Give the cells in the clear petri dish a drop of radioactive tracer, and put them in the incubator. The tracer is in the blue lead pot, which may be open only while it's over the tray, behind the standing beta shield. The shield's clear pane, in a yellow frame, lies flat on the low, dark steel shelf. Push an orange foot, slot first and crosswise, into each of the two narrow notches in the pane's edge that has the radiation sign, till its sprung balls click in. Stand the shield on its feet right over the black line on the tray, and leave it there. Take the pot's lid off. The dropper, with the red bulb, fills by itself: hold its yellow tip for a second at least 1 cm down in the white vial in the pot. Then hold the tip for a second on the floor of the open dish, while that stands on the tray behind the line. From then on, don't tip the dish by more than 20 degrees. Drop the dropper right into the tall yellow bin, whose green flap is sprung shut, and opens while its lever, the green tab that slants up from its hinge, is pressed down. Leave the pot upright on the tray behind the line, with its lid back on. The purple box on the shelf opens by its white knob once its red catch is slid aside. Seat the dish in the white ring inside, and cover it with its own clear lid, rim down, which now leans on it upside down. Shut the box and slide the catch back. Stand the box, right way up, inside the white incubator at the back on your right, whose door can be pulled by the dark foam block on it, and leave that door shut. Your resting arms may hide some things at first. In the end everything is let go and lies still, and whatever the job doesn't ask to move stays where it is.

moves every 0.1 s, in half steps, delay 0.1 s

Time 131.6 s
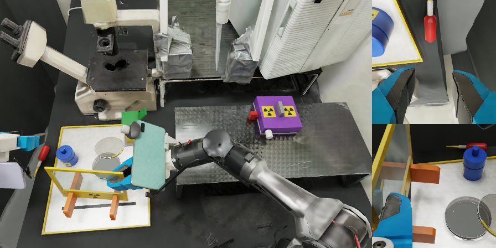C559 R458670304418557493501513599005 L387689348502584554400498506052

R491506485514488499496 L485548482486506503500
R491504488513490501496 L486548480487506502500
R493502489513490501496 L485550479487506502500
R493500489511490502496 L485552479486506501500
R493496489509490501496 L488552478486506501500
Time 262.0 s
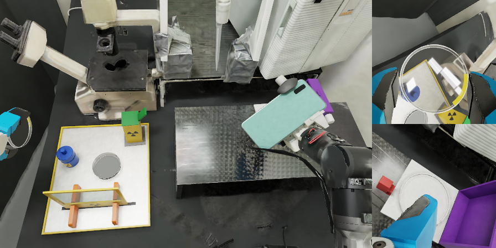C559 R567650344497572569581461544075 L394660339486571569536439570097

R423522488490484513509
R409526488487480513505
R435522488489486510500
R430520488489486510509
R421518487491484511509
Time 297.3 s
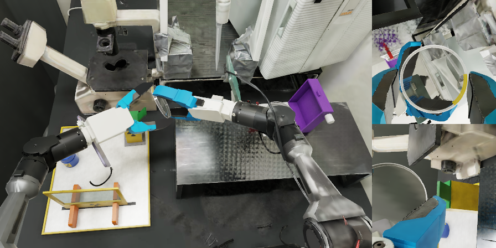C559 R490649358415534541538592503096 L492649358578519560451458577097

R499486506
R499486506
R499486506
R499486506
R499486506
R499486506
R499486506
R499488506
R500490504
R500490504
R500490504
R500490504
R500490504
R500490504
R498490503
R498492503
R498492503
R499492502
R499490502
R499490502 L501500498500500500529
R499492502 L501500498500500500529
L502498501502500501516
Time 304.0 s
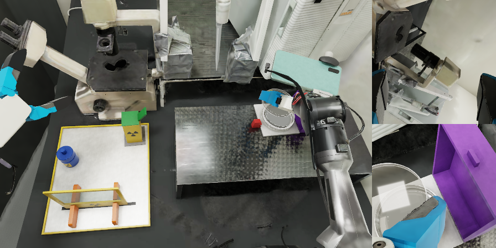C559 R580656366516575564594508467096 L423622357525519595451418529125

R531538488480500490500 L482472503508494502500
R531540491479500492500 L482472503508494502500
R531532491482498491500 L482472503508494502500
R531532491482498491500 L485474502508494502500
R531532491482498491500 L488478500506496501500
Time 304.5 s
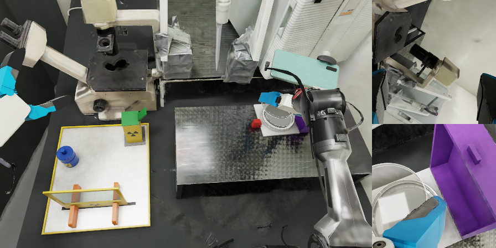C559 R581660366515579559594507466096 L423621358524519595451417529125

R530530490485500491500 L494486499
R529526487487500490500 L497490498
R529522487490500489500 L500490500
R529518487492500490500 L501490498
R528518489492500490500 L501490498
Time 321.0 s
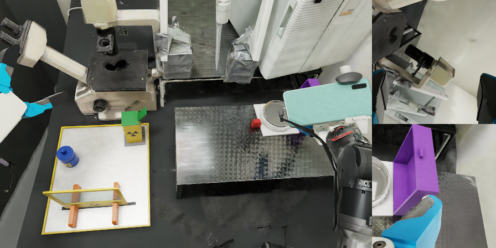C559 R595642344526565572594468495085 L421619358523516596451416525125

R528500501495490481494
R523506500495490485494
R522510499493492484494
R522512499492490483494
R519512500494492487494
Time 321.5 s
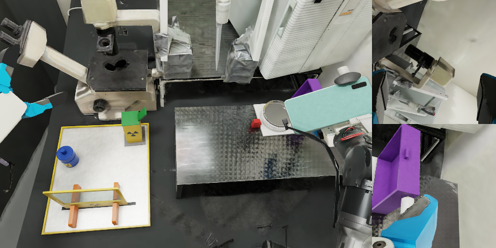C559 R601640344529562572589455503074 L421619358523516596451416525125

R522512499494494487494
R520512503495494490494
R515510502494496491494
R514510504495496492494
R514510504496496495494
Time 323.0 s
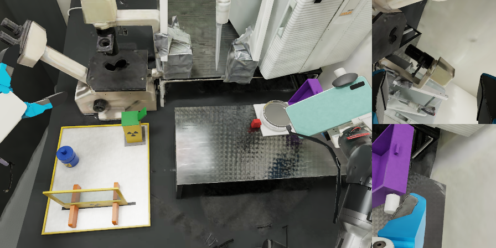C559 R605640345531561572584447509046 L421619358523516596451416525125

R503510499
R503510499
R503510499
R510520504
R515530507
R517536510498498496500
R520538513
R518534513
R516530512
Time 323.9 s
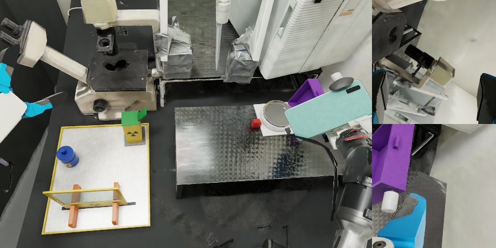C559 R608645346532561572583446509046 L421619358523516596451416525125

R510522506498498499494
R507514504498498499494
R503510502498500499488
R503508502500500500488
R504508500499500502488
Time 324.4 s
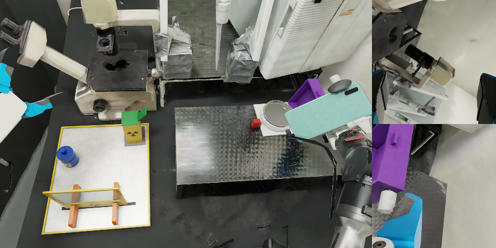C559 R609647347532561572583445510034 L421619358523516596451416525125

R503508499497500501488
R501508498497500501488
R500508500497500501488
R500508500497500501490
R501508498497500501494
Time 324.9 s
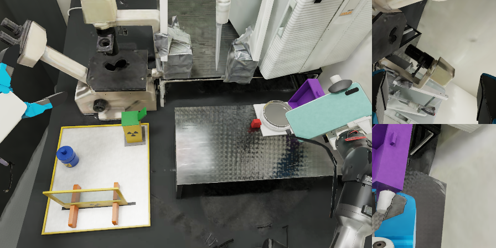C559 R609647347532561573583445510018 L421619358523516596451416525125

R501508498497500501494
R480502497498500508494
R461498495496500514504
R441498492495500523500
R429500489493498526500
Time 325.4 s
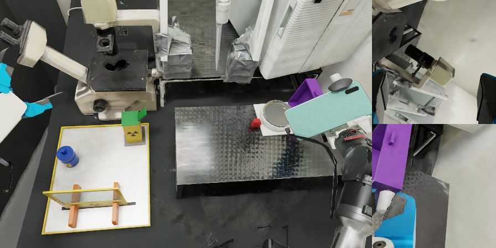C559 R607647347530562572585448510018 L421619358523516596451416525125

R426508490495498527500
R425516489495498527500
R426524490493498526500
R426532487493500526500
R428540487493500526500
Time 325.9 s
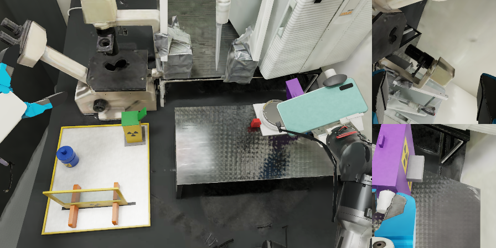C559 R593647346518568571592463512018 L421619358523516596451416525125

R436546486494500525500
R444550484494500522500
R448556485495500520500
R455558486495500516500
R462556489495500511500
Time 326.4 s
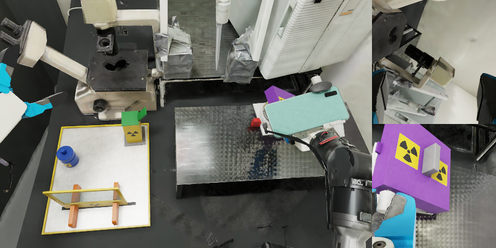C559 R581654345508571570596477513018 L421619358523516596451416525125

R475546491498502508500
R485536491499502506500
R491528492
R493524493
R494520494499500502500
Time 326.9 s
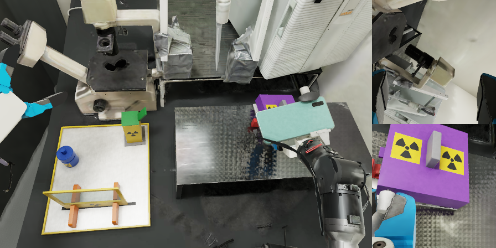C559 R575664344503573569598484513018 L421619358523516596451416525125

R496518495
R496518495499500502500
R494518494
R496516495501500503500
R497512493
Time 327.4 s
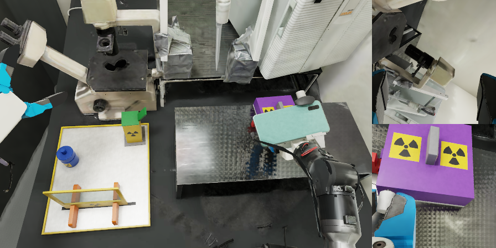C559 R574667344503573568598485513018 L421619358523516596451416525125

R497510493
R496508495
R496508495
R496508495
R496508495
R496508495
R496508495
R496508495
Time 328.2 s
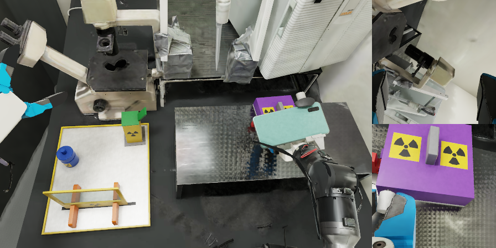C559 R574667344502572569598485513018 L421619358523516596451416525125

R496508495
R498508496
R496508495
R496508495
R496508495496502502523
R496506495496500502523
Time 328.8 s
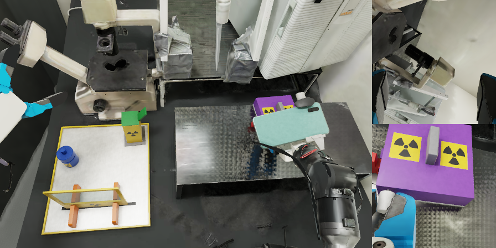C559 R574667344502572569598484513022 L421619358523516596451416525125

R500506496496502502513
R500506496
R500504496
R499504497
R502504497
R499484497
R495464497
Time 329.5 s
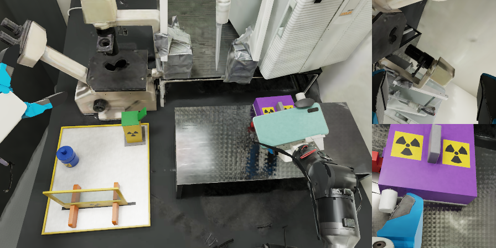C559 R574668343502573569598486513039 L421619358523516596451416525125

R480448506494500506494
R469444516493500512494
R467460520490502513488
R471478517490502513488
R476488513491502511488
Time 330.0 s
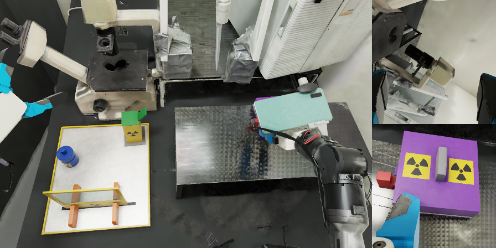C559 R569659345498574567599491513030 L421619358523516596451416525125

R483492508493502507488
R483492508493500507488
R487492506496500507493
R487492506496500507493
R487492506496500507494
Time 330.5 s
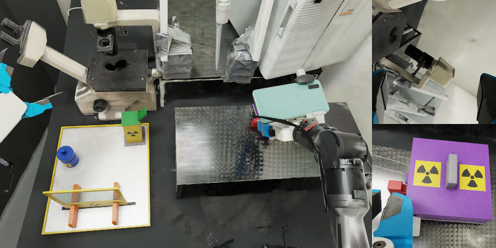C559 R565658347494577563599497513006 L421619358523516596451416525125

R488490509494502506500
R491492506
R495496504
R500498500
hold
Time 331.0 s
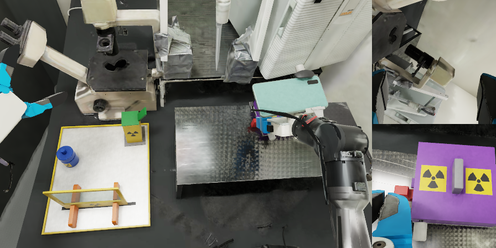C559 R563657349491578562599501513000 L421619358523516596451416525125

hold
hold
R503496499
hold
hold
hold
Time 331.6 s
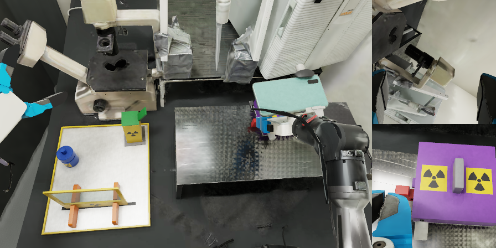C559 R563656349491578561599501513000 L421619358523516596451416525125

hold
R501516510
R500532519501498498500
R499540525
R500544526
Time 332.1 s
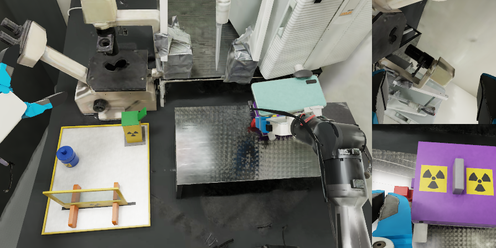C559 R563659350492579561599501513000 L421619358523516596451416525125

R499536525
R500532523
R498524522
R499520521
R499514521
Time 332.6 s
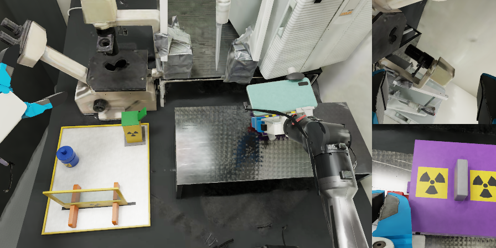C559 R563665354491579561599501513000 L421619358523516596451416525125

R499510521
R499512521
R499512521
R499510521
R499510521
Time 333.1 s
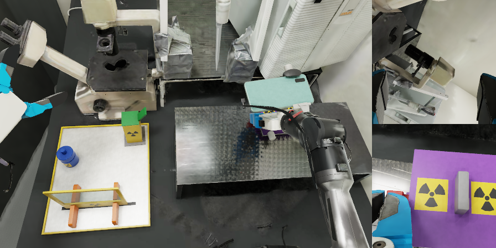C559 R562665358491578562599500513000 L421619358523516596451416525125

R497510520
R499510521
R502500501
R505488480
R508476460
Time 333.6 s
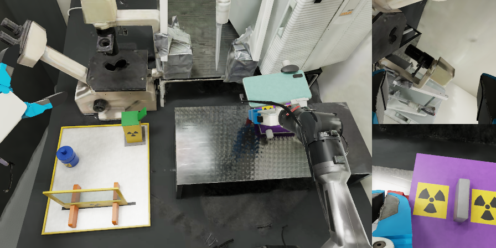C559 R561666360491578562599500513000 L421619358523516596451416525125

R507460446
R511452448
R512452451
R510464461
R504472470
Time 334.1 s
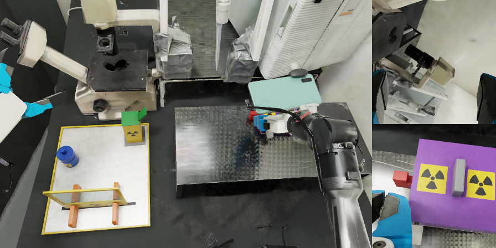C559 R563660351492579560599500513000 L421619358523516596451416525125

R502482482
R499486490
R498488496
R498488499
R498488499
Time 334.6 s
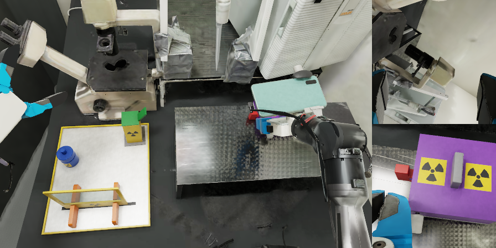C559 R564658348492579560599500513000 L421619358523516596451416525125

R498488499
R498490499
R498490499
R498490499
R499490497
R498490499
R498492499
R499492497
R499492497
R498492499
R498494499
R498494499
R498494499
R498492499
R498494499
R498494499
R498496499
R498496499
R500496500
hold
R498496499
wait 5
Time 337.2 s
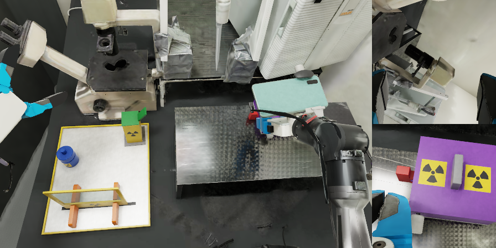C559 R563657348492579561599500514000 L421619358523516596451416525125

hold
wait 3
R509484505504496493509
R515466509508492486509
R524442515513488475517
R532426517517488468513
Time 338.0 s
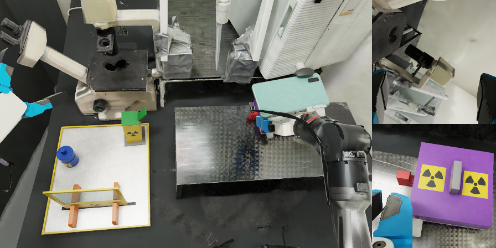C559 R563655349492578562599498515006 L421619358523516596451416525125

R536416518520486460520
R536412518520484456514
R536406518521484454520
R538404519521484454515
R538402519519486453521
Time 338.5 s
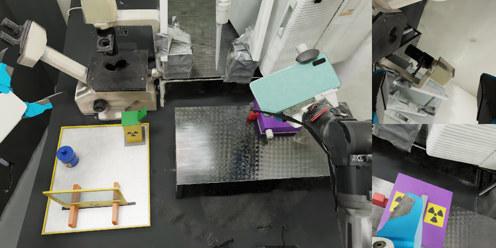C559 R570636353504567574592469524041 L421619358523516596451416525125

R537400520520486452515
R535402524519488450521
R534406528519488450515
R531406531516490451521
R528404531517490449515
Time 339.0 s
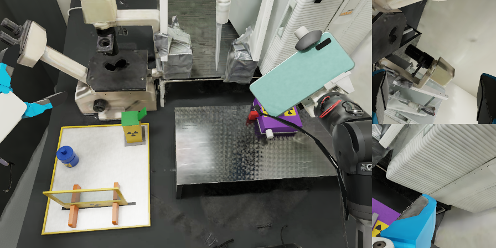C559 R576615357514552584576440525075 L421619358523516596451416525125

R524400529517490449521
R525400525517490449515
R520394521520492449516
R517390518520492449510
R515386518523494448505
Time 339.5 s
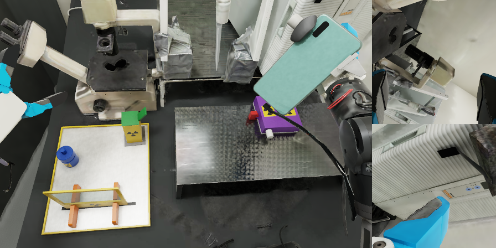C559 R580595360521536591551417521106 L421619358523516596451416525125

R512384519523494448500
R509386527521496447500
R504388535521498447500
R498404560517500449500
R496420580513502452500
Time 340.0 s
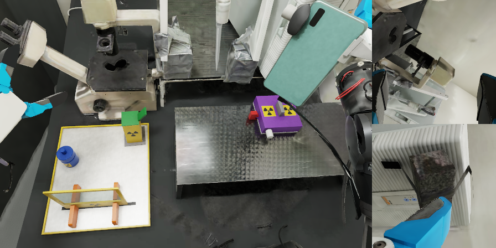C559 R582573364526515595522403510108 L421619358523516596451416525125

R502448588510502464500
R509470581506502475500
R513482559504502486500
R507486549502500492500
R506488544503498495500
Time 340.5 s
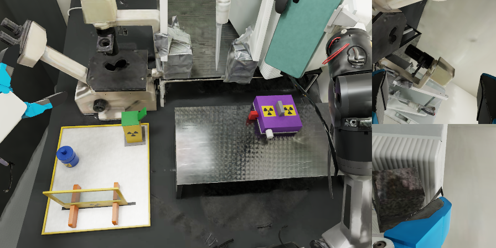C559 R583567378529507595505400506108 L421619358523516596451416525125

R505490541503498495500
R503494537503498495500
R502494532501500494500
R502492527501500494500
R503492525501500494500
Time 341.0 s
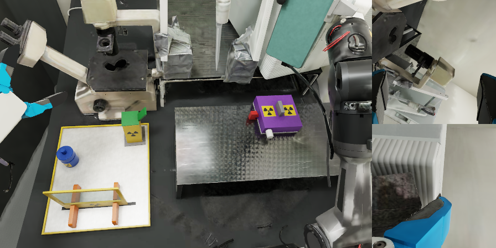C559 R585566384528507596505400505108 L421619358523516596451416525125

R506494525
R505494526
R504494521
R499494516503500495492
R500494512503500495492
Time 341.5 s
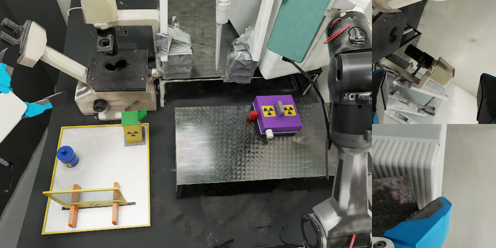C559 R586566387528507596504400506108 L421619358523516596451416525125

R501494510502500497485
R501498510500500496485
R502500508500500496485
R502498508500500496485
R502498508500500496485
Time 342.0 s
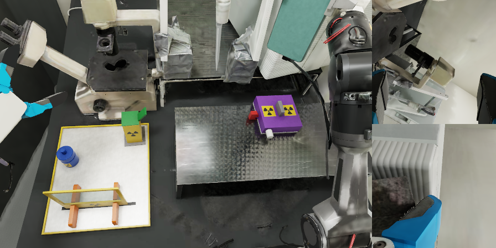C559 R585566387528506596504400505085 L421619358523516596451416525125

R500498507500500496485
R499498509500500496485
R500498507500502496485
R500498507500502496485
R500498507500500496485
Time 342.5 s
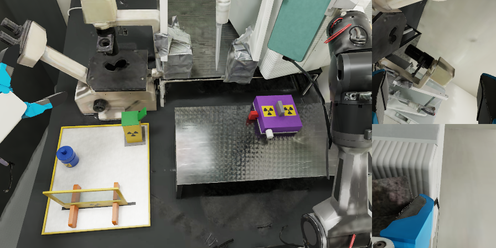C559 R586566387528506596504400505066 L421619358523516596451416525125

R502498508500502496492
R500498507500502496492
R500498507500500496492
R502498508
R500498507
R500498507
R500498507
R500498507
R502498508
R500498507
R500498507
R500498507
R500498507
R500498507
R500498507
R512498491500496496490
R524500472500492496490
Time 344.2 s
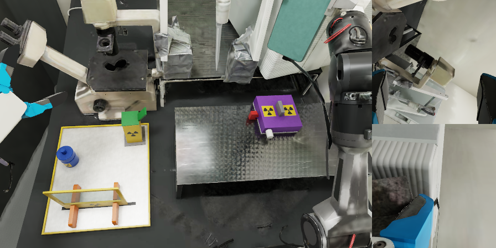C559 R586566387528506596504400505065 L421619358523516596451416525125

R534500460501488494490
R537500455500488496490
R541502457499490494490
R542502458499492494490
R547502458499492494490
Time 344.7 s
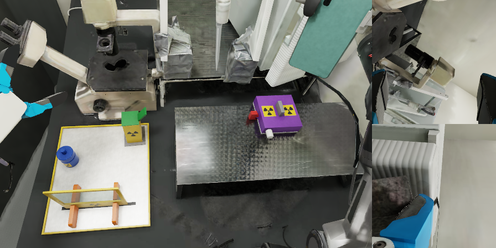C559 R590566380519506598504400505065 L421619358523516596451416525125

R548502459500494493490
R538500472501496494490
R538500476
R540500477500500496490
R542500477499500494490
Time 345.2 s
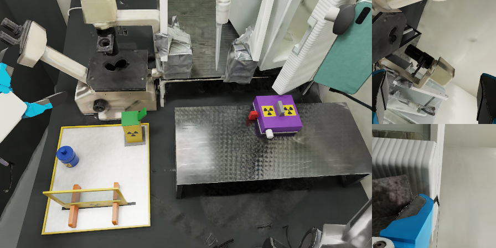C559 R596566373512506599504400505065 L421619358523516596451416525125

R540500477
R533500485501502494490
R531498488501502494490
R531498488501502494490
R532500489
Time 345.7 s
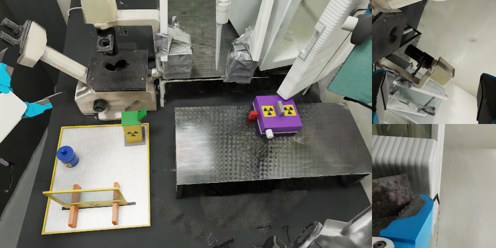C559 R601566369509506599504400505065 L421619358523516596451416525125

R533500488499502494490
R530500490499502494490
R526498492500502496490
R521498496501504494490
R520498498501504494490
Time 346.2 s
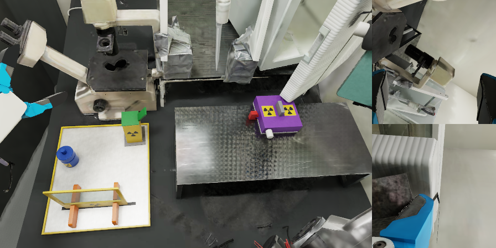C559 R603566367507506600503400505065 L421619358523516596451416525125

R519498500500504496490
R519498500501504494490
R519498500501504494490
R519498500500504496490
R519498500500504496490
R519498500500504496490
R519498500500504496490
R519498500500504496490
R518498502500504496490
R518498502500504496490
R516498501500504496490
R516498501500504496490
R516498501500504496535
R516498501500504496535
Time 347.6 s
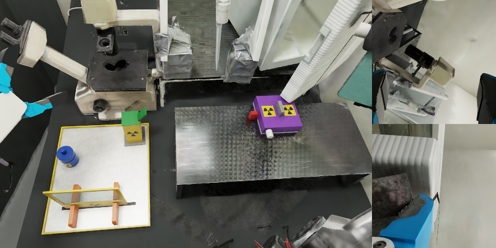C559 R603566366507506600503400505070 L421619358523516596451416525125

R515498502500504496524
R511498502501502498505
R508500502
R505502503
R502502504
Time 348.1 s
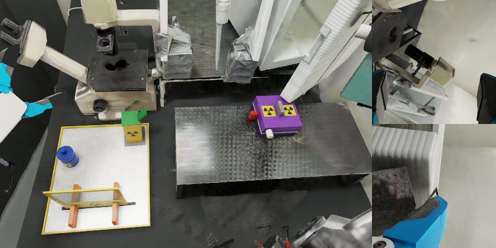C559 R605566366509505599500400505099 L421619358523516596451416525125

R483502490499504502500
R464504475498508503500
R444506458497512505500
R428506449497512505500
R447506460500510504500
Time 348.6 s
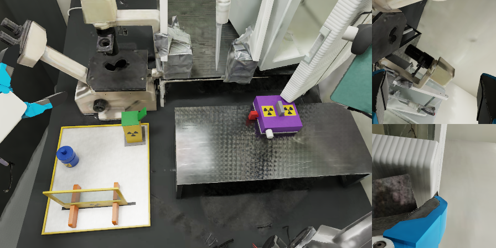C559 R600566362514507599500400507099 L421619358523516596451416525125

R461512471499508506500
R467518482497506505500
R458526503497500505500
R451526519500494504500
R448528539501490503500
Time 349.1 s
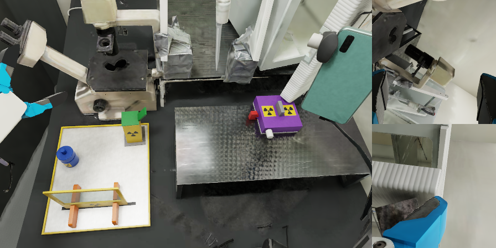C559 R588568358517509598501400509099 L421619358523516596451416525125

R447534552501486503500
R454530549501488503500
R453530553501486503500
R451534561501484503500
R453536561499486502500
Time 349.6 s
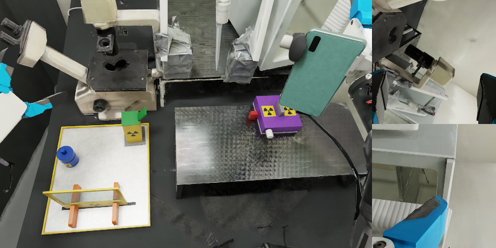C559 R578573366508508599501400508099 L421619358523516596451416525125

R468538572499490502500
R486534580
R498528576
R506528579500500500500
R509526581499502502500
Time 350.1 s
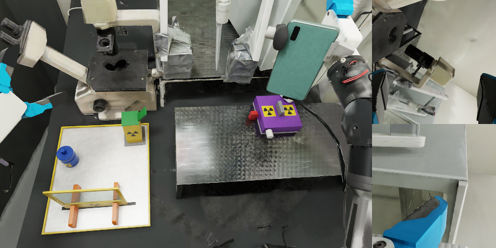C559 R575579381503508600500400508099 L421619358523516596451416525125

R509518574
R525512539502506501500
R542504505502510501500
R554496470503514499500
R559500450502516501500
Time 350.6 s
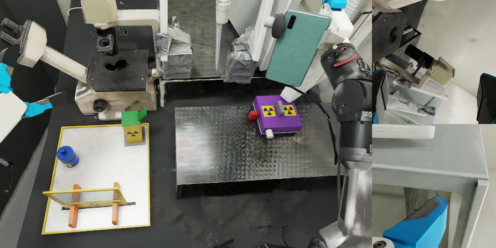C559 R580583390507509599501400509099 L421619358523516596451416525125

R557498434502516501500
R556498429502516501500
R563498428501518498500
R564500431500518500500
R563504436498518499500
